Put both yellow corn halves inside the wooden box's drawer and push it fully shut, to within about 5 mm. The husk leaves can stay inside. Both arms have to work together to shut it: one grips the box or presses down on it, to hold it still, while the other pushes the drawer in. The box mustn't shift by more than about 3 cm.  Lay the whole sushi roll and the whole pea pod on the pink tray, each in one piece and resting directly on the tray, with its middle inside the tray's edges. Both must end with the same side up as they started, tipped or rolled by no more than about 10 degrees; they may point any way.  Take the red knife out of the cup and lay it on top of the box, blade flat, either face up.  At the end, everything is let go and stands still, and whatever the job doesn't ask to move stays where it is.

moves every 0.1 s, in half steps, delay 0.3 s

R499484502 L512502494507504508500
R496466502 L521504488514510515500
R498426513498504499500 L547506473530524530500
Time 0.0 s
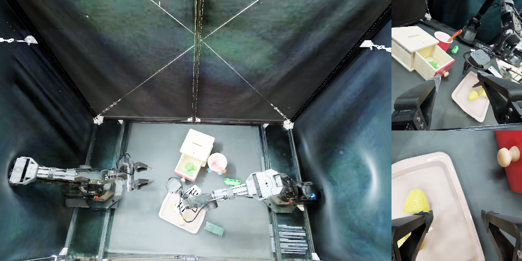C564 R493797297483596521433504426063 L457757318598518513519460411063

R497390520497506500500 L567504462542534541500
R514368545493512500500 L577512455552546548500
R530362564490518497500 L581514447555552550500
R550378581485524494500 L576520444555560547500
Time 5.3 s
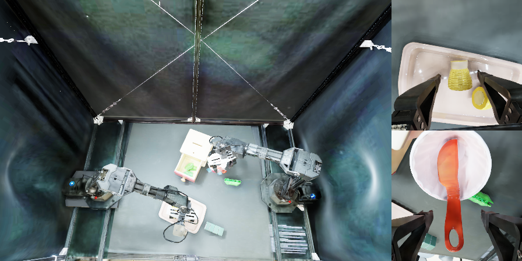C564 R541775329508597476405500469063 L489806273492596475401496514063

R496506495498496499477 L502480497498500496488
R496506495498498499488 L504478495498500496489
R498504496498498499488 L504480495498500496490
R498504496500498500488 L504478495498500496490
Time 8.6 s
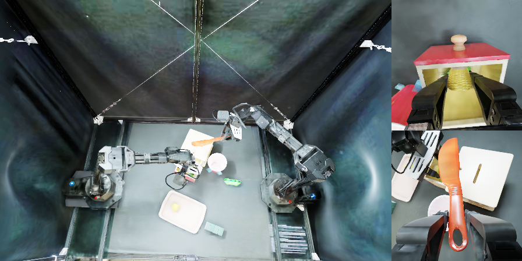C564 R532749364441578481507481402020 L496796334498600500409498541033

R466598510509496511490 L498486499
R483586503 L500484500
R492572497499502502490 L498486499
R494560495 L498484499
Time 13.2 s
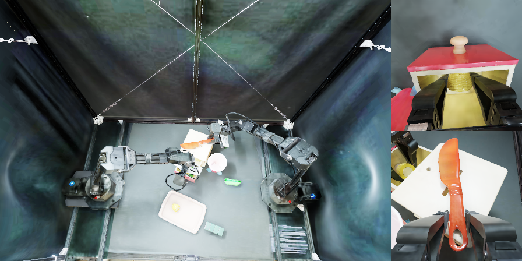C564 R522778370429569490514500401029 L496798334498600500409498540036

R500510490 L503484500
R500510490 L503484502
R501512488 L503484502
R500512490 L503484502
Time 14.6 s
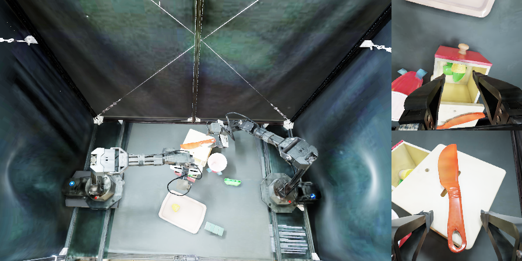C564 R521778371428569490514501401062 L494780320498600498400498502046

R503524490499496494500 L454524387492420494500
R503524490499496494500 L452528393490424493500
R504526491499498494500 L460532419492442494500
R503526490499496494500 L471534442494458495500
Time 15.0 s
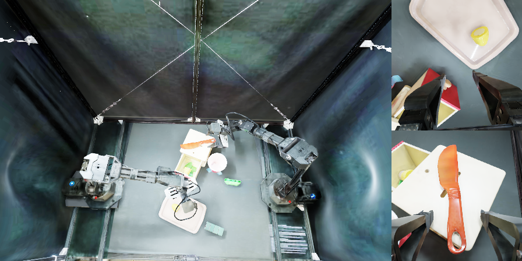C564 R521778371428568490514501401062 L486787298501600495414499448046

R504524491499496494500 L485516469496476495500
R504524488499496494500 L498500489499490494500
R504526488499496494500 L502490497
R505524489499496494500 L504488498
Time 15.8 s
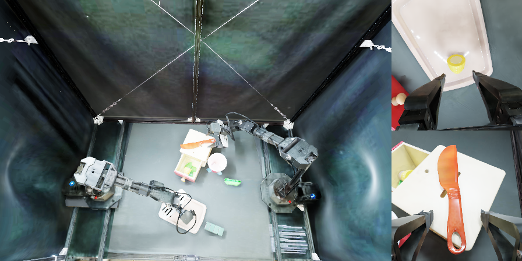C564 R521778371428568490514501401063 L480795286504600494435498424046

R505526489499496494500 L503486500
R504524491499496494500 L504486498
R504524488499496494500 L506486499
R504524488499496494500 L504486498
R505524489499496494500 L504486498
R504524491499496494500 L507506498502498501517
R504526488499496494500 L508530496505498506517
R505526489499496494500 L512540494508498506510
R504526491499496494500 L513540492506500505500
R504524491499496494500 L516530492
R504526491499496494500 L515518493
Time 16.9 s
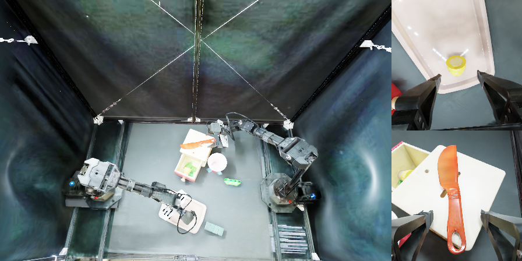C564 R521778371428568490514501401063 L479801286499600497436497424062

R505526489499496494500 L515502496
R505524489499496494500 L512492497
R503524490499496494500 L510490497
R505524489499496494500 L510488497
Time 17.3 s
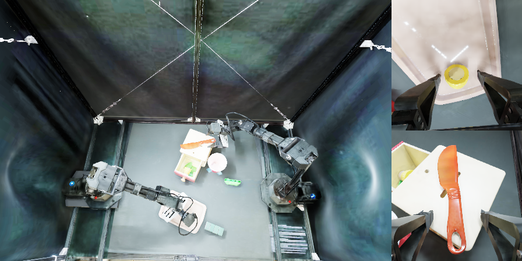C564 R521778371428568490514501401063 L479807286497600498435497424062

R504526488498496493500 L510490497
R503524490499496494500 L511488498
R505524489499496494500 L510490497
R504524488499496494500 L510488497
R504526491499496494500 L511488498
R505524489499496494500 L510488497
R505526489499496494500 L510490497
R505526489499496494500 L510488497
R504526491499496494500 L510488497
R504524488499496494500 L510490497
R505526489498496493500 L510490497
R505526489498496493500 L510488497501500496460
R504526488498496493500 L510490497501498496460
R504526488499496494500 L508490496498498496471
R504524491499496494500 L509488494498500496488
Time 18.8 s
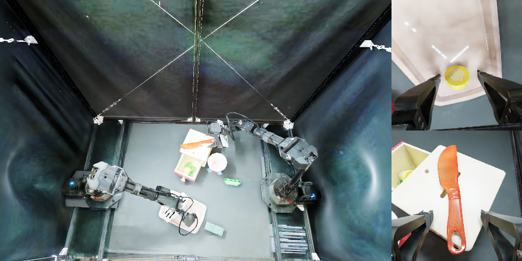C564 R521778371428568490514501401063 L480807286497600499435497424049

R504524491499496494500 L508488493498500496489
R505526489499496494500 L506490495498500496489
R504524491499496494500 L508488493
R504524491499496494500 L508488493
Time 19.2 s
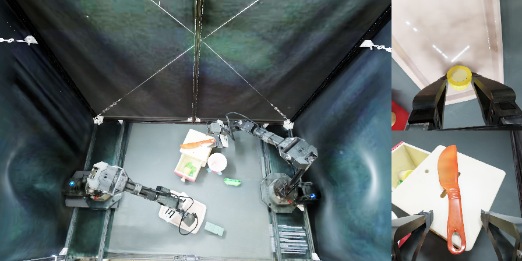C564 R521778371427568490514501401063 L480807286497600499436498424031

R505526489499498494500 L508488493
R504526488498496493500 L508488493
R505524489499496494500 L508488493
R505526489499496494500 L508460496
R505524489499496494500 L508434499
R505526489498496493500 L522406521501474496490
R505526489498496493500 L539392546503450492490
R505524489499496494500 L549402578504424491490
R505524489499496494500 L554418602507408490490
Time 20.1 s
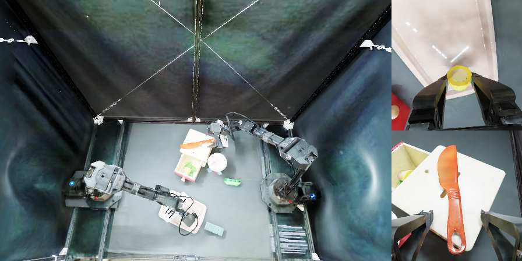C564 R521778371427568490514501401063 L481799285498600498439497421031

R505524489499496494500 L552436615507402490490
R505524489499496494500 L549446615505402489490
R505524489499496494500 L541458617505402489490
R505524489498496493500 L538462617505404489490
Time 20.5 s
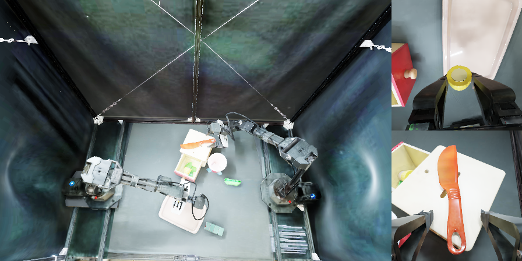C564 R521778371427568490514501401063 L489785299502600501487502401031

R505524489499496494500 L530470618505406489490
R505524489499496494500 L525470618505410489490
R505526489499496494500 L518478617505414489490
R505526489499496494500 L512482615505416489490
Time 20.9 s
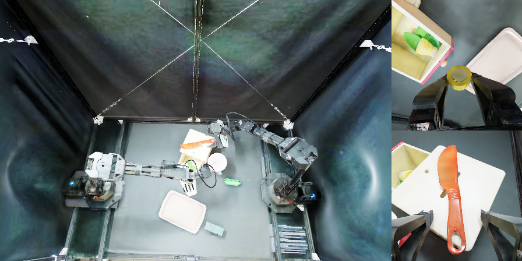C564 R521778371427568490514501401063 L497778320506600507553503415031

R505524489499496494500 L508496600507428490490
R505526489498496493500 L505508585506442492490
R505526489498496493500 L504522552504468495490
R505526489499496494500 L503530530504486498490
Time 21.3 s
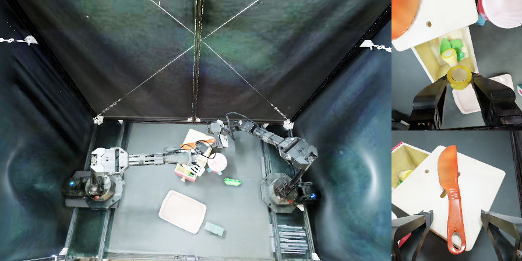C564 R521778371427568490514501401063 L499777335507599512585500447031

R504524491499496494500 L500540517
R504524491499496494500 L496554512
R505526489499496494500 L495564511
R505526489498496493500 L494572508
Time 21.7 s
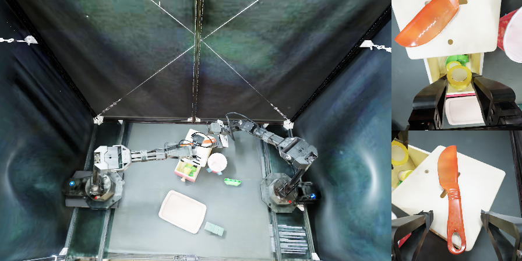C564 R521778371427568490514501401063 L500781340508599514592498460031

R505524489499496494500 L493564510
R505524489498496493500 L495552511
R505524489499496494500 L493530510
R505524489499496494500 L492516511
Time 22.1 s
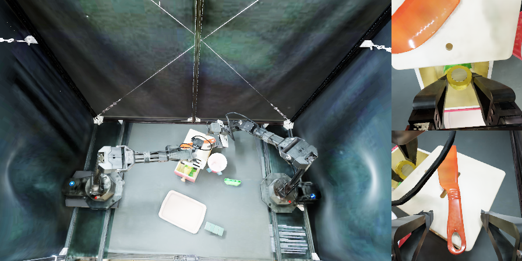C564 R521778371427568490514501401063 L500794340508599514592498460031

R505526489499496494500 L490510510
R505526489498496493500 L491508509
R504524491499496494500 L490508507
R505524489499496494500 L491506509
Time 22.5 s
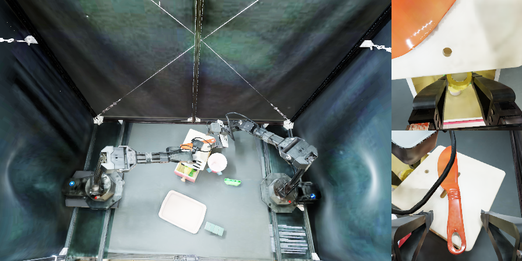C564 R521778371427568490514501401063 L501795341509599515592498460031

R505526489498496493500 L490506510
R505526489499496494500 L490506507
R505526489499496494500 L491506509
R505524489499496494500 L490506510
R505524489499496494500 L490506510
R505524489499496494500 L490508507
R505526489498496493500 L490508507
R505526489498496493500 L491506509
R505526489498496493500 L491506509
R505526489499496494500 L491506509500500503516
R505526489499496494500 L491506509500500503516
R505524489499496494500 L492506507500500503511
R505524489499496494500 L496504505
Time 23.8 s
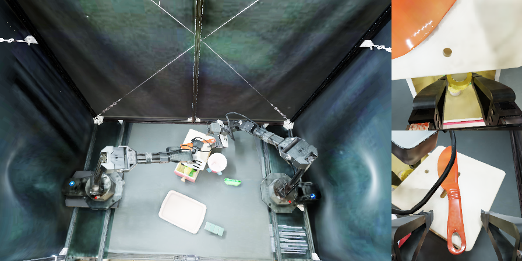C564 R521778371427568490514501401063 L500796341509599515592498460034

R507526490498496493500 L496506505
R505526489498496493500 L498504503
R505524489499496494500 L498502506
R505526489498496493500 L499474504
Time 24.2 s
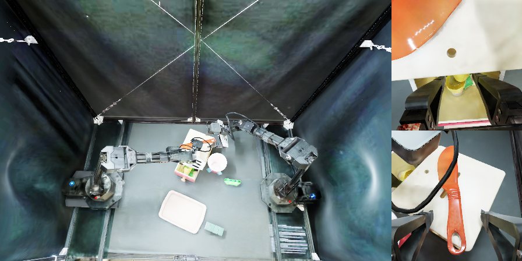C564 R521778371427568490514501401063 L500796341508599515592499460045

R505524489499496494500 L499448504
R505526489498496493500 L502408501503500500500
R505526489498496493500 L504374498505498496500
R505526489498496493500 L484394454523494499500
R505526489498496493500 L467424409539490504500
R505526489499496494500 L454464373554496497500
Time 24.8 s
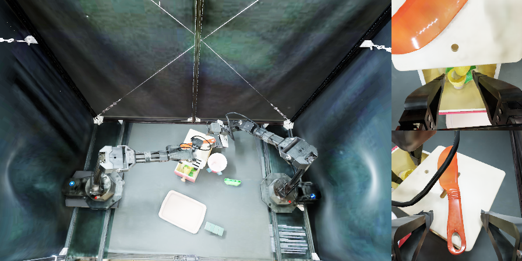C564 R521778371427568490514501401063 L498786341505599514592501461045

R504524491499496494500 L443492364564500490500
R505526489498496493500 L449512393563506474500
R505524489499496494500 L460524419560512465500
R505526489498496493500 L483550473544516467500
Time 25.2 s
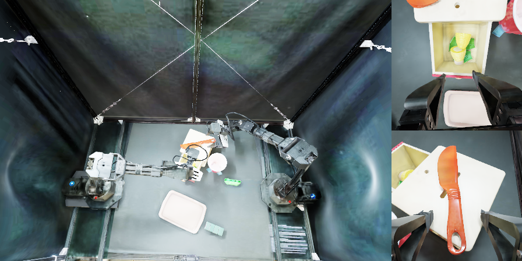C564 R521778371427568490514501401063 L490780319505588546595510470045

R505524489499496494500 L500574507529516474500
R505526489498496493500 L508576530514512488500
R505524489499496494500 L507568535508508499500
R505526489498496493500 L503538530506502502500
